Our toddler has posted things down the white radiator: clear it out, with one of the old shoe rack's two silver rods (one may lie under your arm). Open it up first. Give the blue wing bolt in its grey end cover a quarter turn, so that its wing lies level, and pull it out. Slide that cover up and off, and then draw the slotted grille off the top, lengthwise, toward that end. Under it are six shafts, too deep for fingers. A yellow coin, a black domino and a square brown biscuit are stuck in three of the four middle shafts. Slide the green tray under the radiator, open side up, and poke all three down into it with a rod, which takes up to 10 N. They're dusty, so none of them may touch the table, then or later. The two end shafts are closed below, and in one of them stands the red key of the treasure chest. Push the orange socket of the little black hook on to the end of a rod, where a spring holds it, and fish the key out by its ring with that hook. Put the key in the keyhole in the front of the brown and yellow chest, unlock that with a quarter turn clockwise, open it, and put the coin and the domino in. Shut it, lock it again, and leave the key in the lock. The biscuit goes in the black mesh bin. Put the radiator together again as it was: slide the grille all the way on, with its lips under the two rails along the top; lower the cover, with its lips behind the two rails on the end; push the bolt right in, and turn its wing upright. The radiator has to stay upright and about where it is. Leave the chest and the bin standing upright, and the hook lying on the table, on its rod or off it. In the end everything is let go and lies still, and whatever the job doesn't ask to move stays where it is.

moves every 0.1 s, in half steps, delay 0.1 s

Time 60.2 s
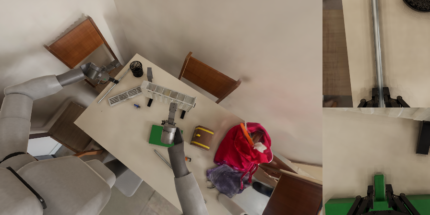C574 R511703283507593536598500481019e529629183 L416717363519595526580500440008e344629301

R501462504e509468498 L497506495
R503470503 L497506497
R503472505507500498500 L497506497
R499470504509500498500 L497506495
R498464506509500498500 L497506495
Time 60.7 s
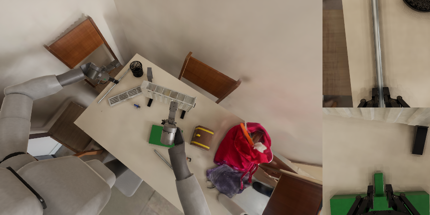C574 R511697283507592538598500481019e530625182 L416717363519595526580500440008e344629301

R500472506506502500500 L497506497
R497472510511502499500e505482491 L497506497
R495470511516504496500e506484487 L497506495
R495466511516504494500 L497506495
R494476507511502497500 L497506495
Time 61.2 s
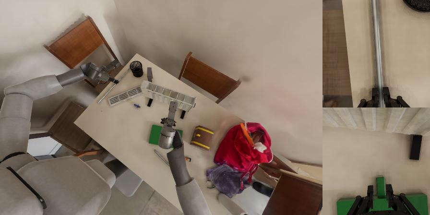C574 R511690285510588546598500479019e531622179 L416717363519595526580500440008e344629301

R495476509516502496500 L497506497
R495472511524504495500 L497506497
R490476507521502498500 L497506495
R488480507524502496500 L497506495
R490474512531504492500 L497506497
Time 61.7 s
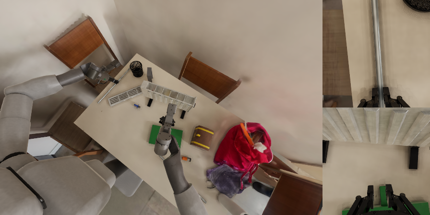C574 R510684288515578560597499476019e531623174 L416717363519595526580500440008e344629301

R485480508531504492500 L497506497
R486486506531504494500 L497506495
R486490506531504494500 L497506495
R486494506529504492500 L497506495
R486498506527502493500 L497506497
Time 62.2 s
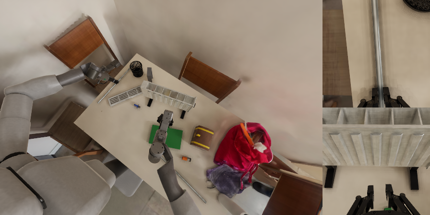C574 R508678292524555580596499471019e530627169 L416717363519595526580500440008e344629301

R484502504523502494500 L497506497
R487502502518502495500 L497506495
R488502505518502497500 L497506495
R492502506518502495500 L497506497
R494506505518502495500 L497506497
